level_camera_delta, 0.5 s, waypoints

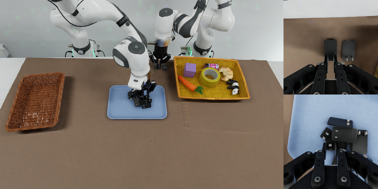R 43 841 597, 16 99 1, -92 16 -36, 23. L 125 839 825, -1 100 -8, 100 1 -3, 15. Camera 868, 2 81 58, 100 -2 0

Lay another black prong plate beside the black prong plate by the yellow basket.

R499499499499500500501 L502501497499498500486
